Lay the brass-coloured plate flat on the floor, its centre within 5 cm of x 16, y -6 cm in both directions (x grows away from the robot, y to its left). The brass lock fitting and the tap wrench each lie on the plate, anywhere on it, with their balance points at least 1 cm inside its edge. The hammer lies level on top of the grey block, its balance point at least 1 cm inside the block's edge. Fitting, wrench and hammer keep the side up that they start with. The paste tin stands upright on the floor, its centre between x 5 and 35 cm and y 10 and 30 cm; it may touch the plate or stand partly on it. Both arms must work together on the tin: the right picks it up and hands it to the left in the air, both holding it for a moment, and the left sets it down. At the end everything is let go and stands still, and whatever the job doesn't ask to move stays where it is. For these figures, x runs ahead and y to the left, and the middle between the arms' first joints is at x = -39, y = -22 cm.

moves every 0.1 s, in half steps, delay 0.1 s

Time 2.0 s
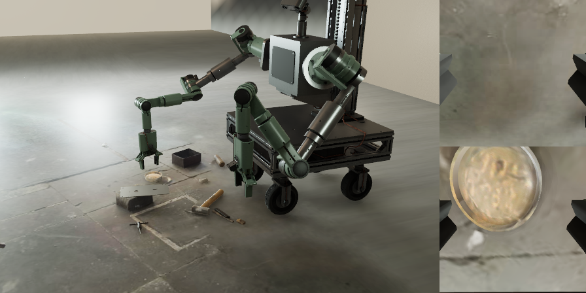C520 R413721773501600500427501432077e473631822 L525663582502600500467500594077e570638582

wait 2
R493514512
R489524526502498501500
R483544541502494501500
R478562554500494500500
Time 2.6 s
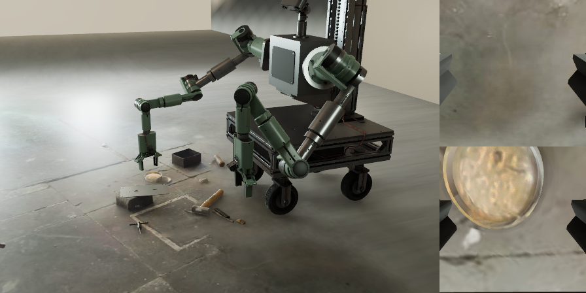C520 R410726777501600499429500430077e473631821 L525663582502600500467500594077e570638582

R490560535
R502550507
R512528490
R517508483
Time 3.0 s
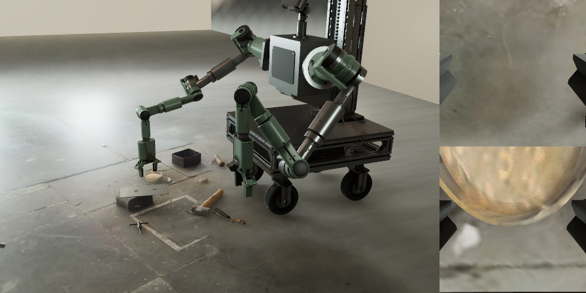C520 R410736781501600500429500430077e474632821 L525663582502600500467500594077e570638582

R519504483
R516502487
R508502495500500500492
R502502501500500500492
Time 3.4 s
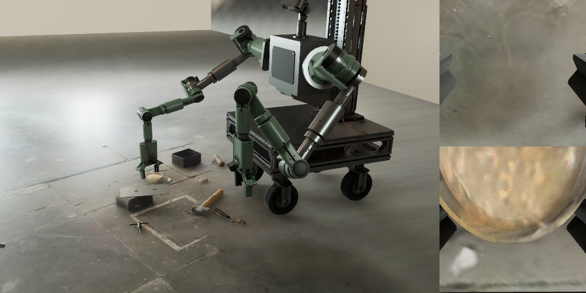C520 R412736777500600499429500429077e475633820 L525663582502600500467500594077e570638582

R499500502500500500493
hold
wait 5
R503484497
R504468495
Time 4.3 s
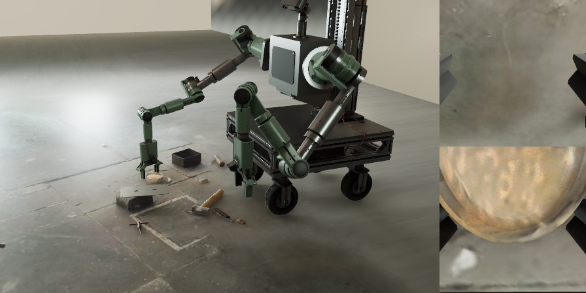C520 R412736777501600499429500429076e475633820 L525663582502600500467500594077e570638581

R513444475498500499490
R523426455496502499490 Le512490472
R532430435494504498504 Le514486467
R538440424494504498500
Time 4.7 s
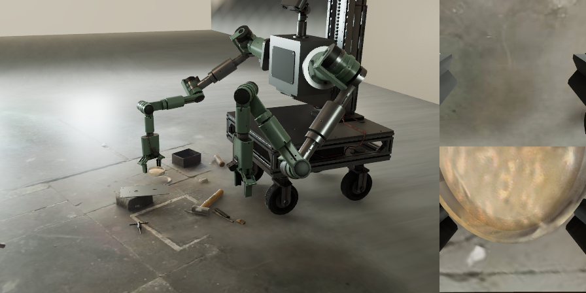C520 R417724771502600498428500430076e475634822 L525663582502600500467500594077e571637579

R542450415494504498500
R543456411492504499490
R546464408492504499490 Le516482461
R548468409492504497504 Le518480457
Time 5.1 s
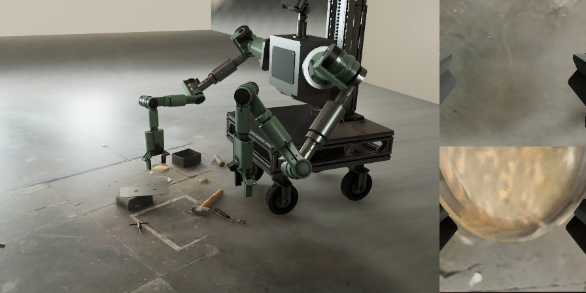C520 R427712751503600492425497434076e477635814 L525663582502600501467500594077e572637578

R549470407492504497500 L491506512508502503500
R547472406492504497500 L479512529516502504500
R548476404492504497490 L461524556531502507500
R548478404492504497490 L441534581545502512500e519514505
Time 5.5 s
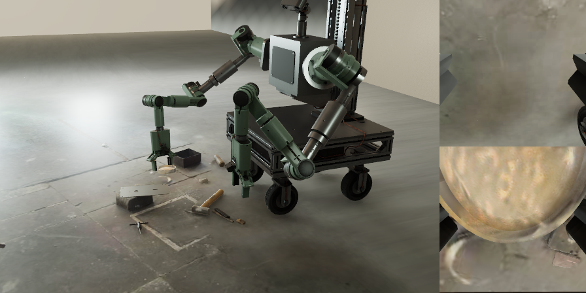C520 R437707730505599486422495437076e479636803 L520665588498599513469487594077e574637577

R549480405492504497504 L432538594552502515492e521520512
R550482403492504499500 L425540600556502516492
R550484403492504499500 L424538602557502514489
R550486403492504497490 L426536603557502514495
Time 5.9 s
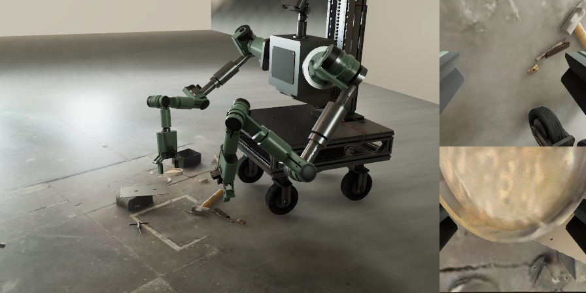C520 R447703713505598481420493440076e483635793 L506674606489588546475453585068e576642583

R548488403492504497490 L424534602557502514493
R548488403492504497504 L424534602555500514495
R550492403492504497500 L425532600553500511492
R550494403492504497500 L425530596553500511500
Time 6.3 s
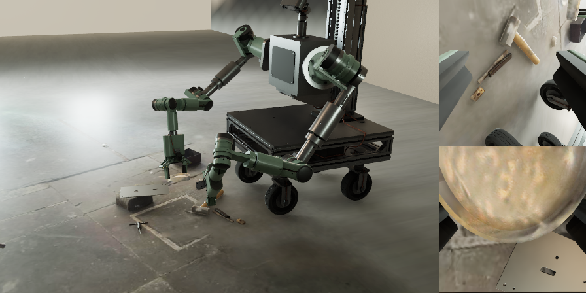C520 R458701689507597475418491444076e488633778 L489685632483557580487418556059e573646594

R547496411492504497500 L434522582546498508500
R543500418492504497500 L441518568537496505500
R529504443 L456506539522496504500
R519508466497502501500 L470502517511494498500
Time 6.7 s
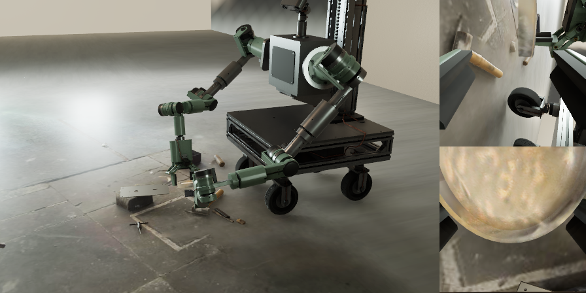C520 R468701673508595470416490446076e493631768 L480690650483533593494405532056e564643600

R508504484 L480496497505494498500
R501500496 L487492484503494499500
L488492481501494498500
L488492481501494496500
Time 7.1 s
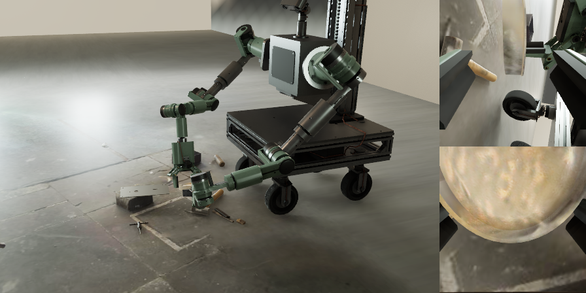C520 R468701671507595470416489447076e494630766 L478691652482531594495405530056e561642600

L487492483501494496500
L487492483501494496500
L492496486
L496498492
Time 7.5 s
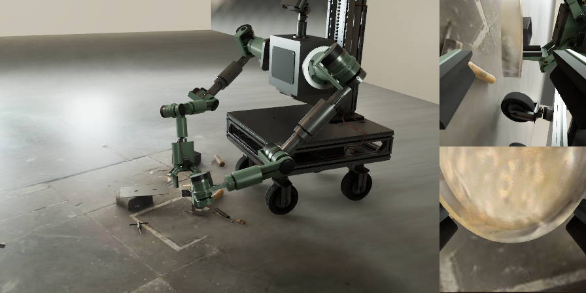C520 R468701671507595470416489447076e494630766 L477690650481530593494405530056e561642599

L497498497
hold
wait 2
L496506516500498500495
L495512532500500500495
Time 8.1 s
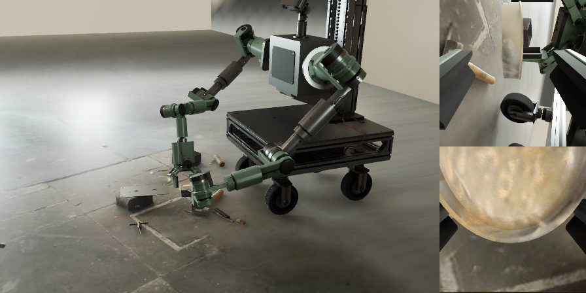C520 R468701671507595470416489447076e494630766 L476690650480530593494405530056e561642600

L494518547500500500489
L493522555500500500493
L492514544500500500493
L497508526
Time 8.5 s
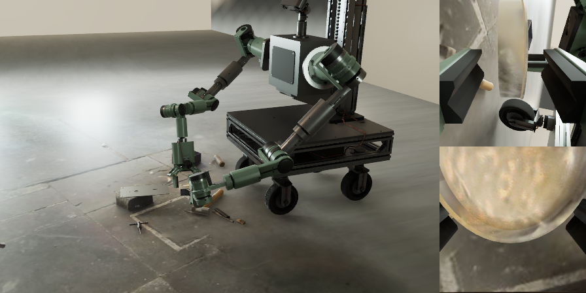C520 R468701671507595470416489447076e494630766 L475693660480530593493405529044e561643605

L500504513500500500460
L499502504500500500460
L500500500500500500469
L500500500500500500481
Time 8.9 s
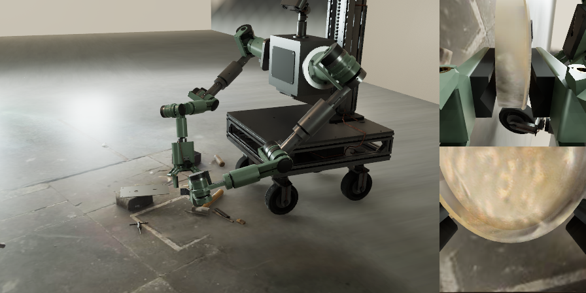C520 R468701671507595470416489447076e494630767 L474694662480530593493405529019e560643606

L500500500500500500481
L500500500500502500481
hold
hold
hold
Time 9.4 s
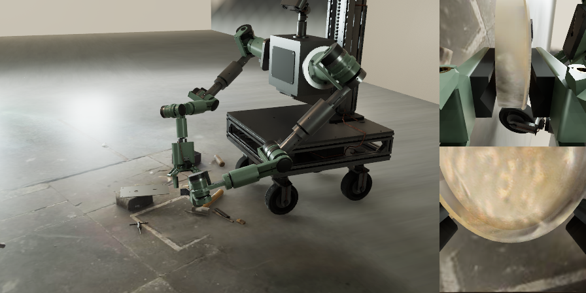C520 R468702671507595470415489448076e494630767 L474694662480530593493405529019e560643606

hold
hold
R500500500500500500514
hold
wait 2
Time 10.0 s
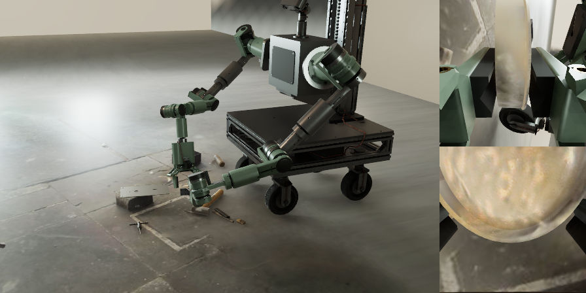C520 R468702671507595470415490448076e494631767 L474694662480530593493405529019e560643606

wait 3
R493492512498502499500 L504498482500496500490
R484484526496506499500 L506496466
R464482557487526502500 L515506429498484499490
R451478582476544502500 L520512399498472499490
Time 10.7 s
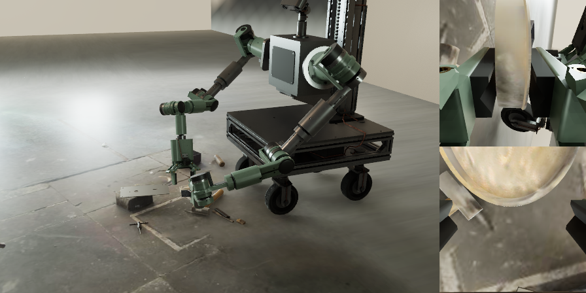C520 R464697675503593463411486456076e497636777 L475693654475531592492405530019e566645603

R442490602464554510493 L527524386497466497490
R437504613459558519493 L528532382497462497490
R439518620458542534485 L526536382496460499490
R439522620459528547490 L528542382496458494490
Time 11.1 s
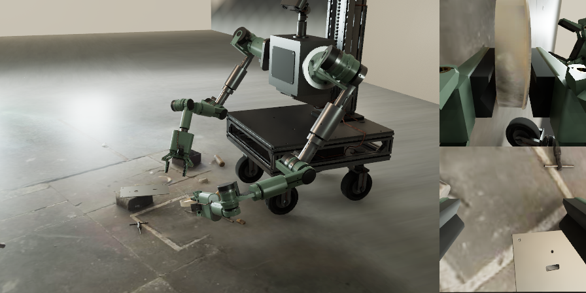C520 R450695697472575440407465499065e511652810 L480699629451534581482406529019e585653600

R443526609470506559486 L527544384496458494490
R450534601479488569492 L527548386497458497490
R455530584489474572489 L527554391497458497490
R458530574497468573494 L526556394497460497490
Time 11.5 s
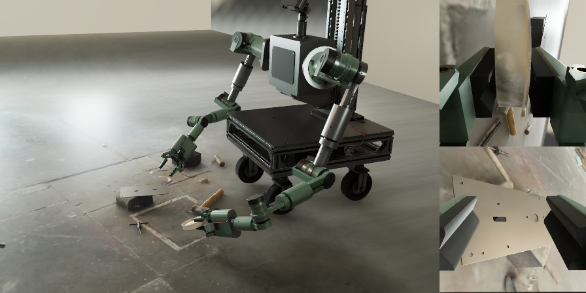C520 R440701715449546428430429505049e522655841 L484708606432537563472407524019e599656601

R462528558503466569495 L523558408497466497490
R468520542506462566500 L518556421497470497490
R468522531508468554500 L513550447499478497490
R476522515510474544500 L509544465498486499490
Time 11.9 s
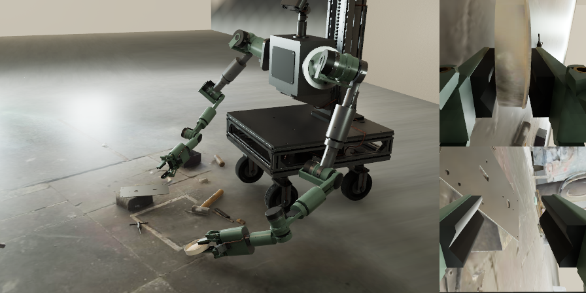C520 R432707727452522415473404490043e502644856 L489720588419540544464408518019e606658603

R483520505505484527500 L504532482500492500490
R490514492501490515500 L501522492
R495510496502496507500 L506514494498500495509
L512508491495500490500
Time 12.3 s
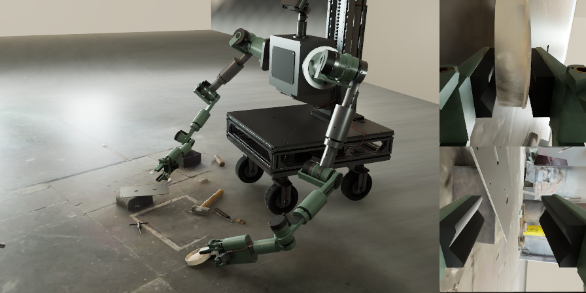C520 R429710728458517411493401485043e496643851 L489725584417540539463408517019e606658603

L515510493495500490515
L518512492495500490515
L510506495496500494510
L504504499
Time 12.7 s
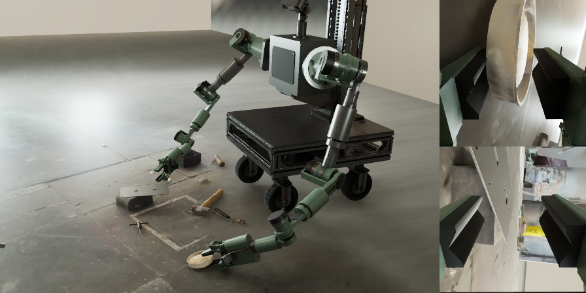C520 R429710728458517411493401485043e496643850 L492727582421548538457412520032e608658603

hold
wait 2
R495510492 L510500495
R488520485501498498500 L521500489
R480532474503496499494 L533488484
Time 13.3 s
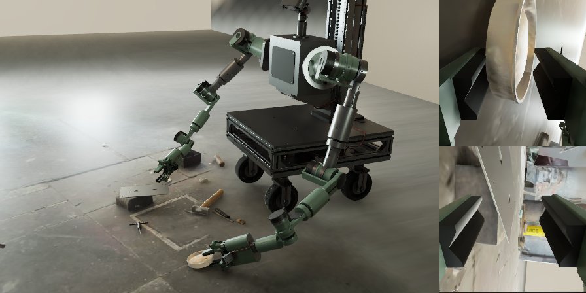C520 R428713727458517411493402484043e495644846 L494728582421548538457412520032e611658603

R475542463502496501494 L544478480
R475530457500498500492 L545448493495514509500
R477516453 L542418507489526519500
R480506455500500500494 L540422523479544533500
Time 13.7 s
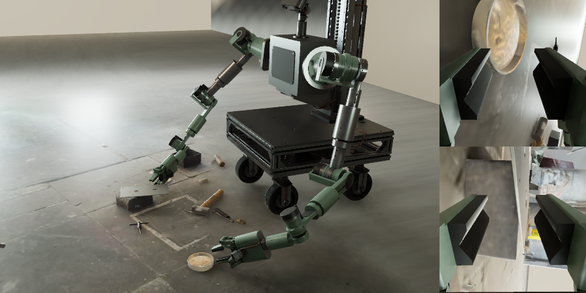C520 R423719720460518410493402483034e492646834 L502719580421545542463411526032e615657600

R482500457e503506450 L538434535474558542500
R488498468e506506466 L532442541474562544509
R492498480 L529452543473562545509
R496500492500500500471 L525458541473562545514
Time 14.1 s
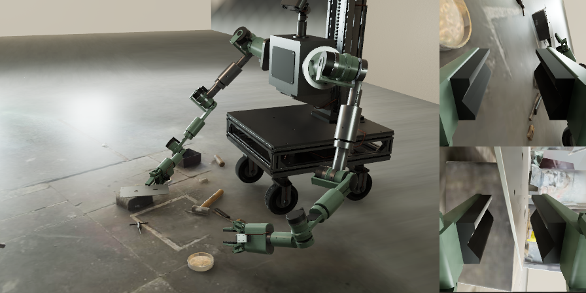C520 R420719712460517410494402484029e492647825 L512704589435531569516416553038e614654589

R500500500500500500471 L500500500500500500509
R500500500500500500483 L500500500500500500506
R496498494500500500494 L514494514490520516500
R499500502501502498494 L501492503499506504500
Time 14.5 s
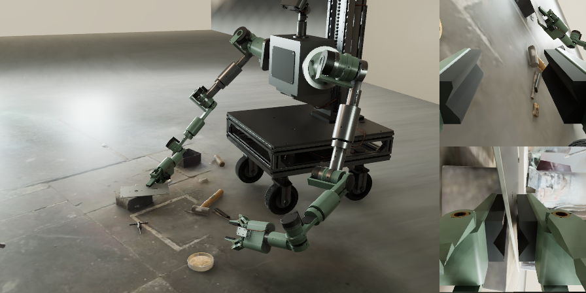C520 R421718713461517410494401484007e492647826 L513702591441529575531422554045e610652585

R501502504501502498494
hold
hold
hold
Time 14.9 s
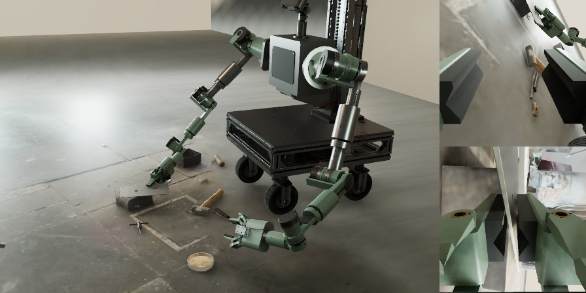C520 R421718713460517410494402484007e492647827 L513702591441529575530422554045e609651584

R499488502 L506490506496506505530
R499474502 L513480511495512509530
R500456506 L519474524489528519522
R502440507 L522470533481540529506
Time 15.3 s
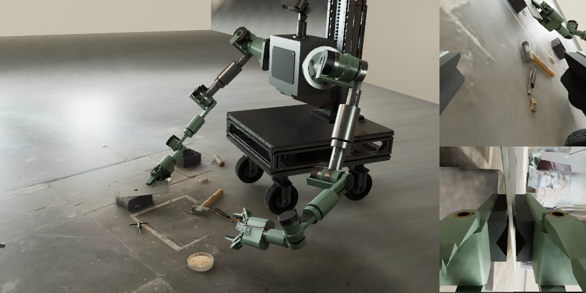C520 R421713712460518410494402483002e491645832 L516699594448529580542427554074e607650582

R505452498 L522470538476550536500
R509470488503500499500 L525472543474558542500
R526478458508498496500 L521474542474560544500
R539480433511498493498 L519478541472560543500
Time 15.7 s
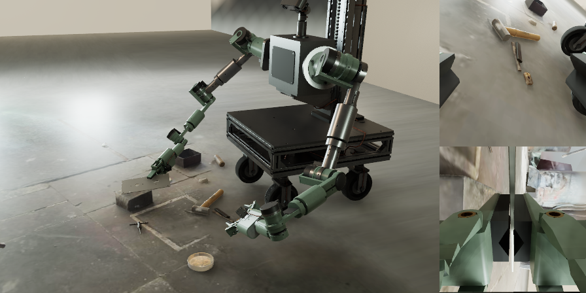C520 R423707710460522411492403479002e489643839 L521693604474533591581457539074e598647578

R550480416513498494499 L519478541472560543500
R556484405515500493499e487500459 L517480540472560543500
R560484400516498491499 L517482540472560543500
R562486399516498491499 L517482540472562543500
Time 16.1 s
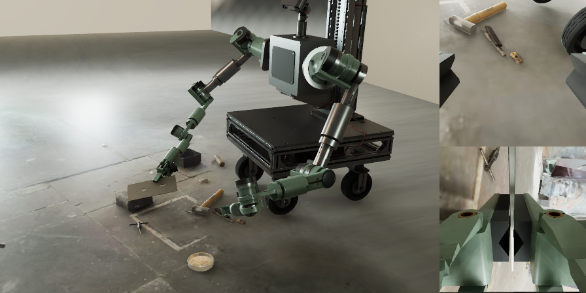C520 R435704691463535414486406468002e486642831 L526688612502550587600493502074e590645578

R560486399517498494499 L517484540472560541500
R562488399517498494499e472484407 L514486537474556542500
R560490399515498493498e476480397 L512490530479546535500
R561490397517496495499 L510490525482536525500
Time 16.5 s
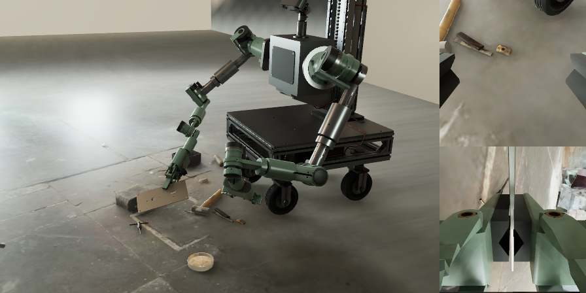C520 R448702670466548419482412455002e482640812 L529685620517568571590519460074e586645581

R564492395516498491499 L507494515488524517500
R564492395516498491499 L503496510494514511500
R558496406515498493499e543498392 L502500505496506505500
R552500417513498494499e558504404
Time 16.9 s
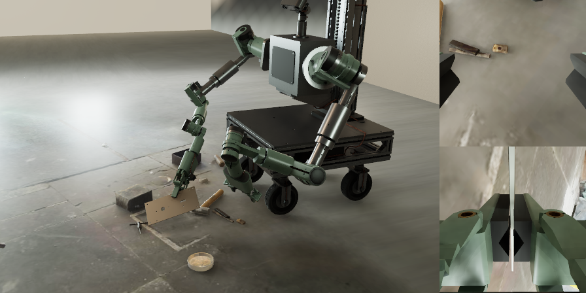C520 R460701649469560426479420444002e483636790 L530684622519575564582524448074e585645582

R539510446507500492499
R527510467
R510502484e521506482
R502500494e515508495
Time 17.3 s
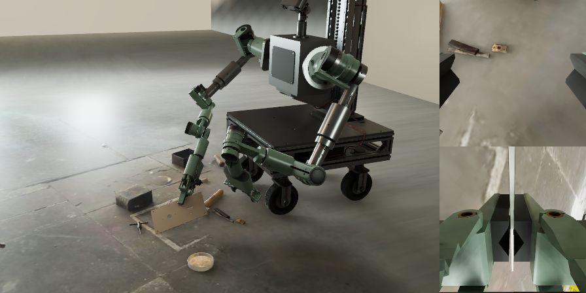C520 R465703641472564428476423441002e490636779 L530685622519575564582524448074e585645583

hold
hold
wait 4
R501514498
R499530497
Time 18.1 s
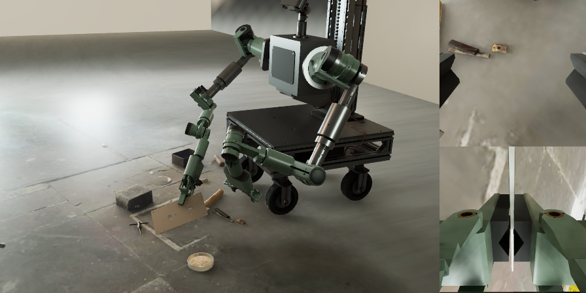C520 R465704641472563428476423442002e492637778 L530685622519575564582524448074e585645583

R500542500
R502548501e532514488
R507544511502500501509e534520500
R511540521
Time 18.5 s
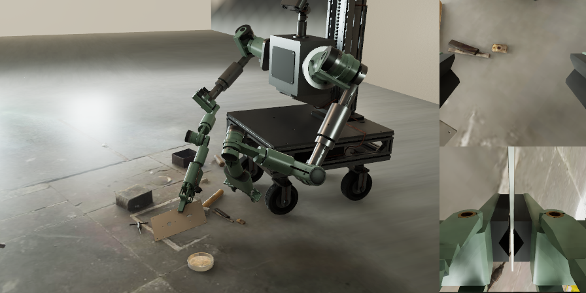C520 R465712640471563427478422442002e496639777 L530685622519575564582524448074e585645583

R510538521501502498514
R507540522
R507542522
R508540518500500500495
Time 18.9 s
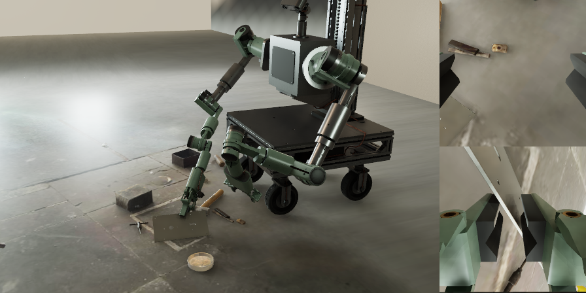C520 R467721645471564428476423441015e500642779 L530685622519575564582524448074e585645583

R505538515
R504538512
R505528508
R502518505
